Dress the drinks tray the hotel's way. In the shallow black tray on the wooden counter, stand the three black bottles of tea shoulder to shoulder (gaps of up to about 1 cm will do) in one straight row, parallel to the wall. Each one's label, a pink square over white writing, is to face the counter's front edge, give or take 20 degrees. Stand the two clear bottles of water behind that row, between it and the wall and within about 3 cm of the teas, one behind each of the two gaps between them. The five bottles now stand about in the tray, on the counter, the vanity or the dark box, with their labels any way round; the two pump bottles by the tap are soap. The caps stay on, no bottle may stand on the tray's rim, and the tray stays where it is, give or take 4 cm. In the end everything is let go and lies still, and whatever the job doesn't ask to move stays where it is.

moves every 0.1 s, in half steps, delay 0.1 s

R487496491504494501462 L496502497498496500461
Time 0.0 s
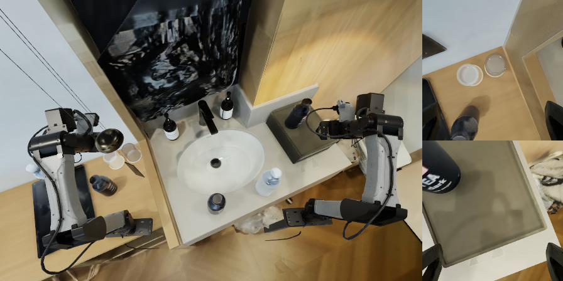C562 R616672356497590544600501505098 L396668343499587549600498505098

R474492485508490502462 L493506495498490498461
R453482468516480503482 L486510489496482497482
R433468458524472505500 L481514484495474495500
R421462448527466507500 L476514479493468495500
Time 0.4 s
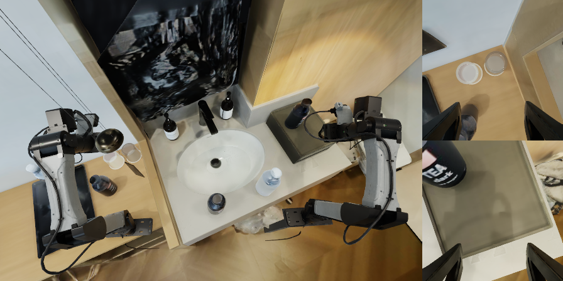C562 R613672353495589546599501510061 L396669342499588548600497509060

R419464447527464509500 L474514477493464495500
R435474459520470510500 L478512479497470495500
R435476459522468510500 L478512477497468495500
R429476456522466510500 L476514475495466495500
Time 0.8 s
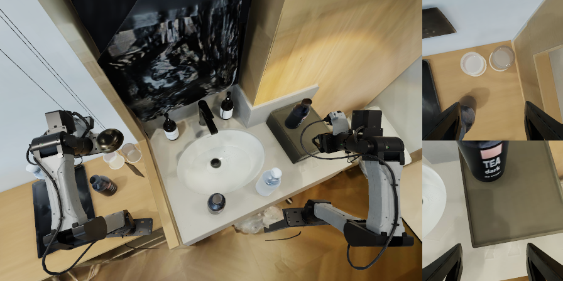C562 R603668346484582555596501526061 L393672340495590543597494524060

R441478460519470508500 L480510480497470495500
R442474454520470510500 L478512477495468495500
R438476451522466510500 L476514475495464495500
R451482460517472509500 L481512480496472497500
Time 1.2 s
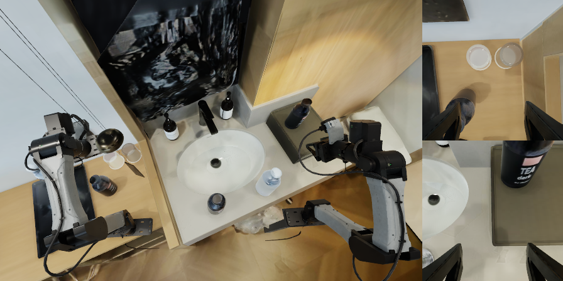C562 R594665339472575560591500542061 L390674337491591540592493538060

R454482456518470512500 L480512478496470497500
R447482449520464514500 L476514475494466497500
R438478441522458514500 L473518470493460495500
R439468437528458514500 L471520470493458495500
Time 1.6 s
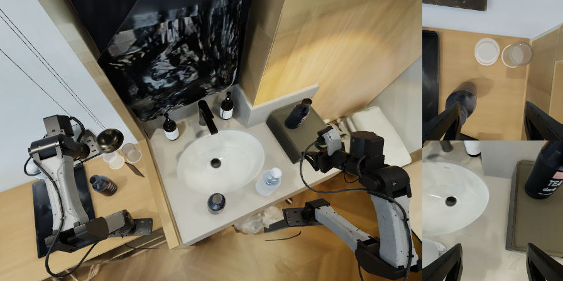C562 R586662331459566563583498556061 L387677334488593535586492551060

R446462441529462516500 L474522468493456495500
R458462445529468516500 L474520468493456495500
R471482451517470516500 L474520468493456497500
R478504455506468513500 L474520468493456497500
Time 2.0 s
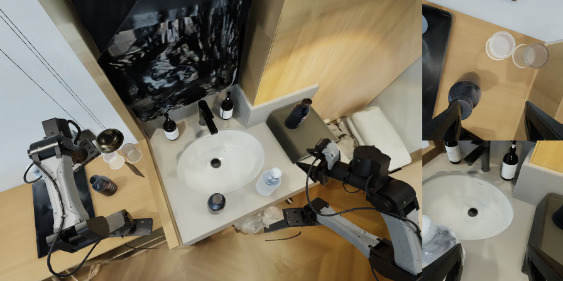C562 R576657321438550560565492575061 L383681330485595527571492570060

R477514459499466514500 L474522468493456497500
R470510453499458516500 L474522468493454497500
R467500449502454523500 L476524469493456497500
R463490448506454530500 L476524469491456496500
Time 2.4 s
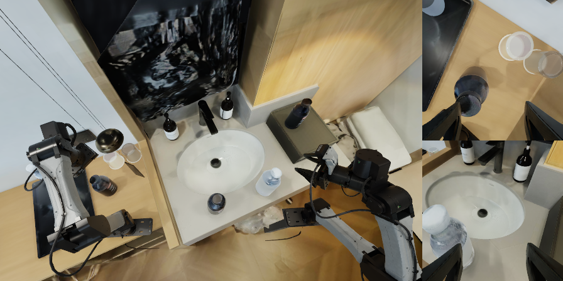C562 R576661319431549553560497580061 L380684326483596521557493582060

R463474452513454539500 L476524469491456496500
R464462452518456544500 L473524470491456496500
R469450459525460548500 L473528470489456496500
R471442460531462551500 L475530471489456494500
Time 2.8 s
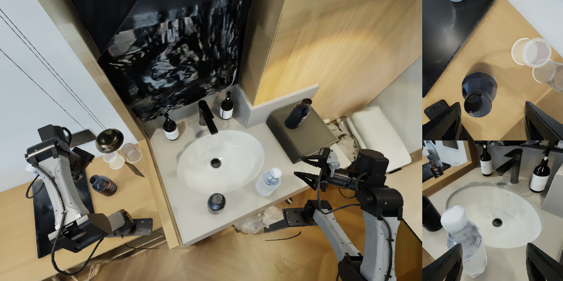C562 R573661316419537545549504587061 L376687322482597514539494592060

R471452460530462545500 L481530474489458496500
R473464460527460538500 L484530477491462496500
R479474463519470526500 L489522482492472498500
R485484473511478516500 L495520485494480499500
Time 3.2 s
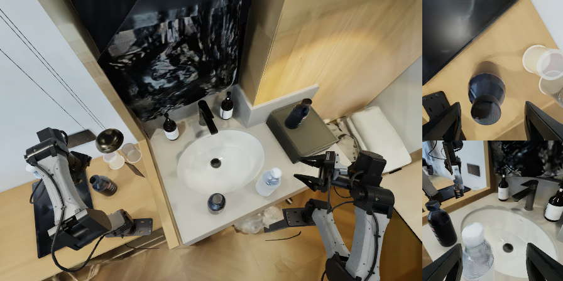C562 R570657313408516535535501594061 L374691319483598506521497598060

R487490475506482509500 L498520489494486499500
R486498479501484506500 L500520490496490501500
R485502481499484504500 L499518494498490502500
R486504479495486503500 L501516496499492504500
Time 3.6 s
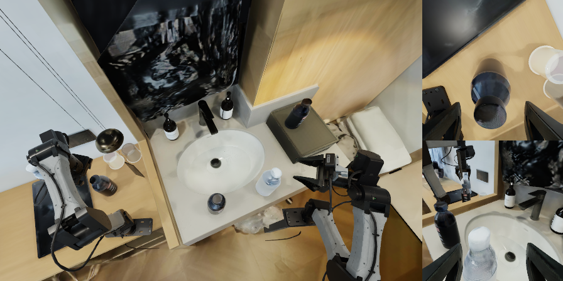C562 R569657312405511528528496596061 L375694317485599503515500599060

R489506484493488503500 L503512496499494504500
R492504486494494501500 L503506496
R496502491 L500502500
R498498491
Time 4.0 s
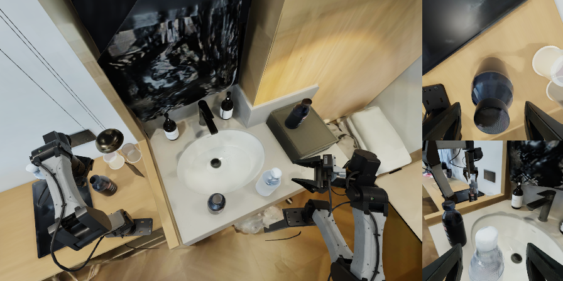C562 R568658311403511524524498597061 L375696317486599501512501599060

R498498491
R498498491
R498498491
R498498491
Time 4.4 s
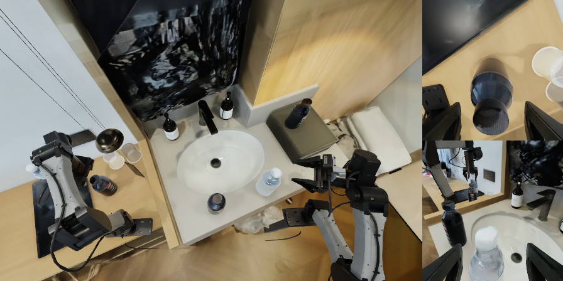C562 R568658311404512524524498597061 L375697317485599501512501599060

R498498491
R498498491
R498498491
R498498491
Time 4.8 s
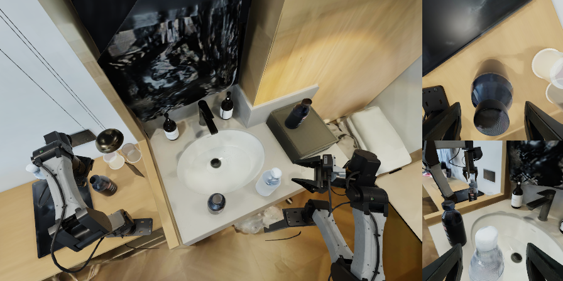C562 R568658311404512524524498597061 L375696317484599501511501599060

R497498493
R497498495
hold
hold
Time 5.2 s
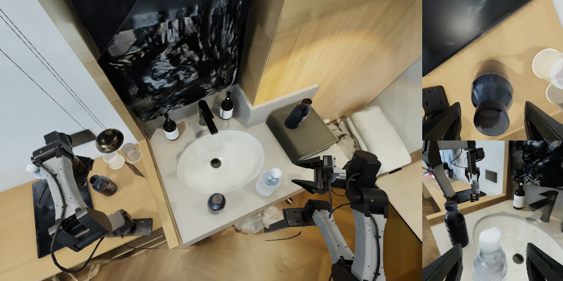C562 R567657309403511522522498597061 L375696317484599501511501599060

hold
hold
hold
hold
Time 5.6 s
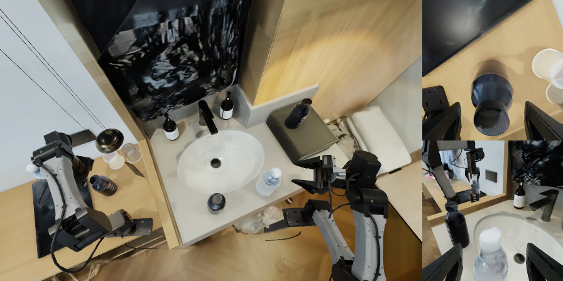C562 R567657310403511523523500597061 L375696317484599501511501599060

hold
R498502500
R496506501
R487512502498498498500
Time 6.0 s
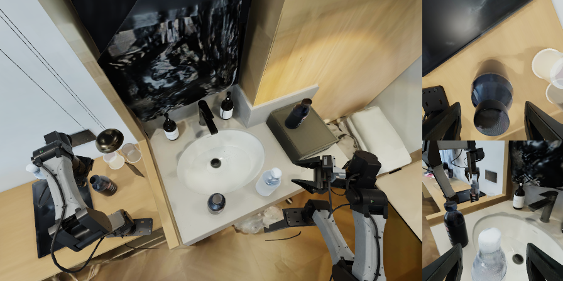C562 R567657310403511522522497597061 L375696317484599501511501599060

R483516505492500498500
R473528513488504498500
R469536522484510497500
R476532528482514497500
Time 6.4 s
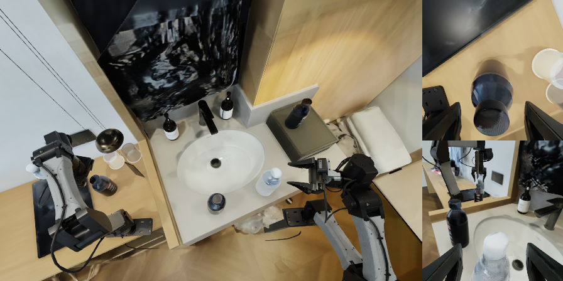C562 R563659308402510516515491598061 L375696317484599501511501599060

R481528533484518497500
R482522529490516498500
R481522523492514498500
R486518522494514499500
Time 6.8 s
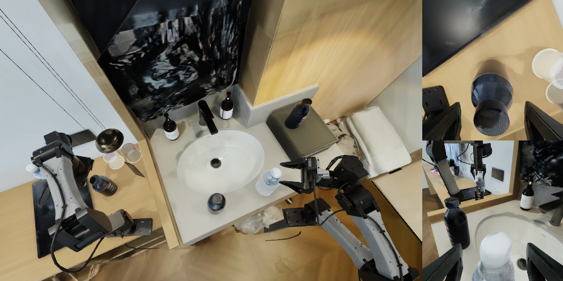C562 R558663310402512517517497599061 L375696317483599501511501599060

R488514518496512501500
R489510516496510501500
R488510512496510501500
R492508511498508500500
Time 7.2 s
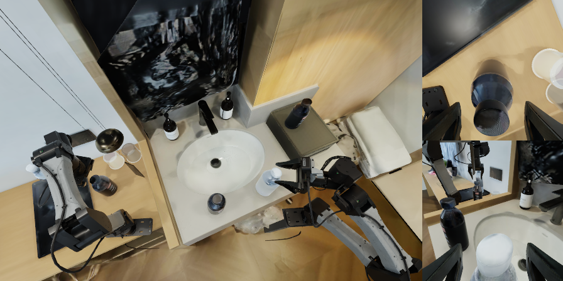C562 R555665311402511518518498598061 L375696317483599501511501599060

R493508513498508500500
R496504511500508502500
R496504509500506502500
R498504508498506500500
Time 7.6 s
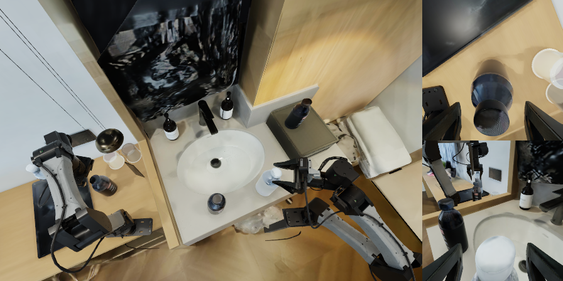C562 R554666311402510520520499598061 L375696317483599501511501599060

R500500508
R501498506
R501498504
R501498504
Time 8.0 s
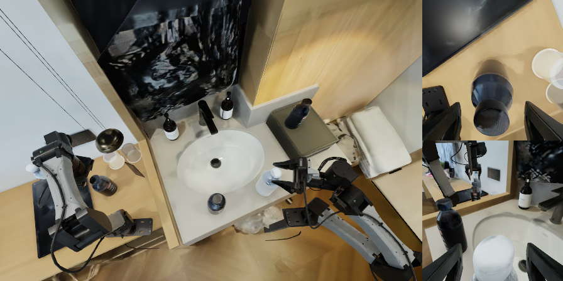C562 R553667312403510521521499598061 L375696317483599501511501599060

R501498504
R501498504
R501498504
R501498504
R501498504
hold
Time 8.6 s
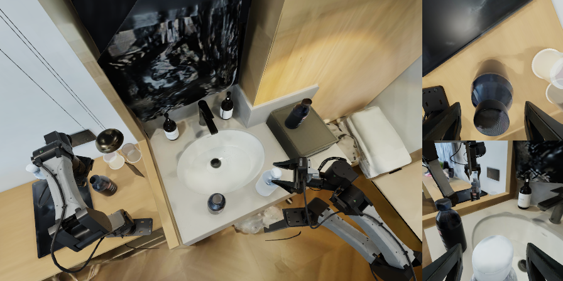C562 R554667312403510521521499598061 L375696317483599501511501599060

L508512500
L523538496
L538562491
L537560489
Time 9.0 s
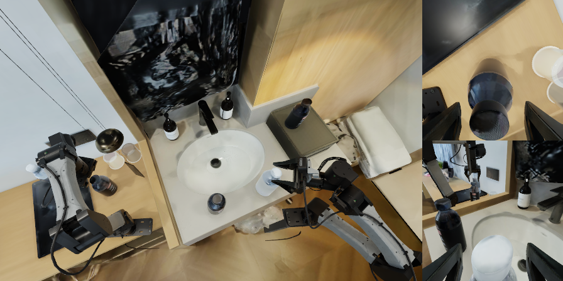C562 R554667312403510521521500598061 L377700317483599502513500599060

L520534490
L505512495500494502500
hold
hold
